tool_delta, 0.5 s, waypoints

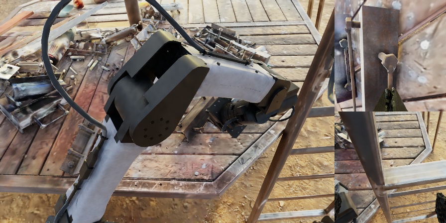R 317 255 330, 8 56 83, 99 2 -11, 94. L 90 515 411, -37 76 53, 62 63 -47, 4. Camera 561, -5 76 65, 100 7 0

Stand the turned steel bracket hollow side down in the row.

R500500500500500500500 L506483498510504500496
